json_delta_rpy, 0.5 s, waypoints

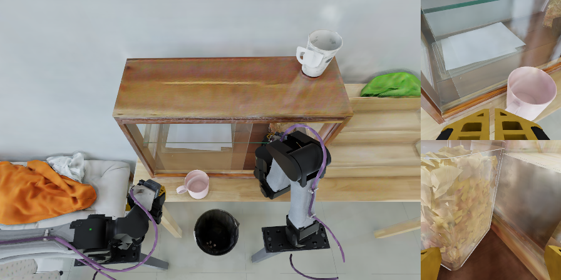R 334 -333 63, 76 -64 -15, -62 -77 13, 82. L 144 110 167, 81 -46 -35, -50 -87 -1, 0. Camera -107 -43 889, 49 -1 -87, -6 -100 -3

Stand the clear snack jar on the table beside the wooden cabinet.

{"right": {"position": {"x": -0.6, "y": 21.0, "z": 2.9}, "rotation": {"roll": 0.6, "pitch": 0.1, "yaw": 4.4}, "grip": 1.00}, "left": {"position": {"x": -0.2, "y": -0.1, "z": -0.2}, "rotation": {"roll": 0.0, "pitch": 0.0, "yaw": -0.1}}}
